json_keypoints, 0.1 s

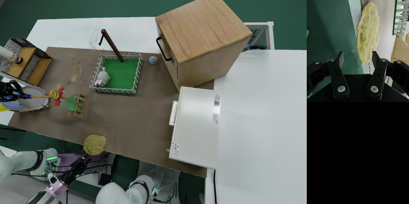R 106 -16 14, 81 -27 -52, 49 -17 86, 60. L 386 390 254, -1 2 -100, -99 -13 0, 21. Camera 295 -561 810, 29 24 -93, 21 -96 -18
{"right": {"points": [8.2, 15.7, 75.6, 86.4, -9.5, -20.5, 125.3, -23.3, 47.9]}, "left": {"points": [386.6, 387.5, 373.9, 365.2, 387.6, 254.0, 406.3, 393.0, 253.9]}}

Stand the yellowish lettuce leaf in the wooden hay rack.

{"right": {"points": [6.6, 38.8, 71.4, 86.5, 15.0, -23.7, 124.9, 2.8, 44.9]}, "left": {"points": [386.6, 387.7, 373.9, 375.7, 389.2, 254.0, 395.5, 391.8, 253.9]}}
